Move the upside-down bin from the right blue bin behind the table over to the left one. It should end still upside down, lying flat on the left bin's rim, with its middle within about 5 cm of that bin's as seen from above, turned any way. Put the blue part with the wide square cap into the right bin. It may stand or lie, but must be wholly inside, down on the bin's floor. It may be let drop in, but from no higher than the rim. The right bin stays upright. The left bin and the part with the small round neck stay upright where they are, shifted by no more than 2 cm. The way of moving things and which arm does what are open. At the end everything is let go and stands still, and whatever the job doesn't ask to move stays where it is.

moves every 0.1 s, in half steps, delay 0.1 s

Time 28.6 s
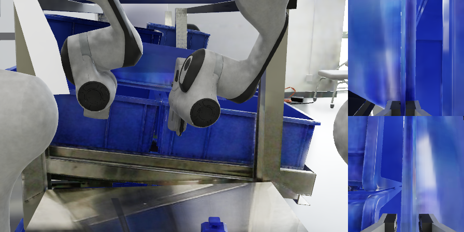C514 R501551538479501598513401504023e563470421 L449541538492501600484599498005e435457407

R612508466498518504500
R614508467498518504500
R606506466498518504500
R604506466498516504500
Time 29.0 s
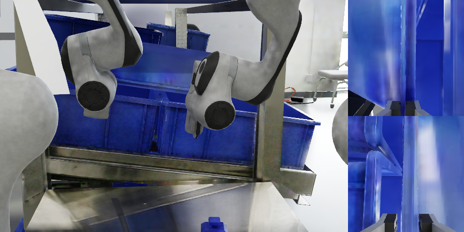C514 R515553539486502599513401504023e566468420 L448541538492501600484599498005e435457407

R594506465500516504500 Le510500499
R584504465500514504500e508476464 Le512500497
R574504464500512504500e506476464
R562500464500510504500 L504502498
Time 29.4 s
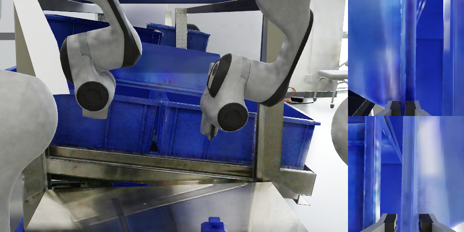C514 R526555540492503600513401504023e568467419 L448541538491501600484599498005e435457407

R544498460500508504500 L506502498
R538496460500506504500 L506502498
R534496462500506504500 L506502498
R536498462500506504500 L506502498
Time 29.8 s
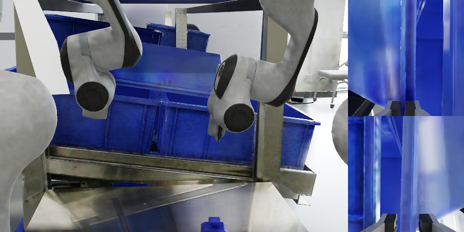C514 R531555540494503600513401504023e568467419 L448541538491501600484599498005e436457407

R538498462500508504500 L504502498
R540498462500508504500
R540498464500508506500
R534498464500506506500
